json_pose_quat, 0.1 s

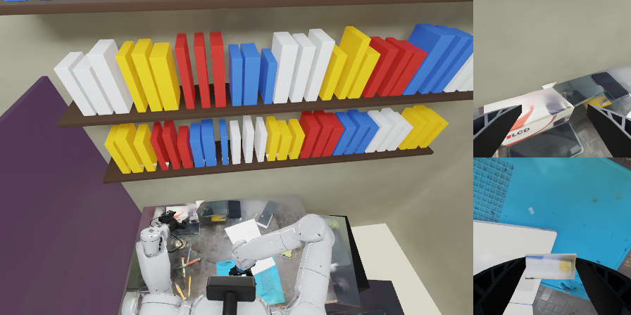R 250 -33 66, -1 1 -100, -53 85 1, 58. L 469 301 196, 79 -24 -57, -26 -96 3, 90. Camera -51 -19 1253, 67 3 -74, 5 -100 0
{"right": {"position": [0.250, -0.033, 0.066], "rotation": [0.002, 0.277, -0.961, -0.004], "gripper": 0.058}, "left": {"position": [0.469, 0.301, 0.196], "rotation": [0.077, 0.880, -0.110, 0.456], "gripper": 0.090}}

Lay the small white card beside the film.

{"right": {"position": [0.269, -0.090, 0.065], "rotation": [0.003, 0.234, -0.972, 0.000], "gripper": 0.053}}
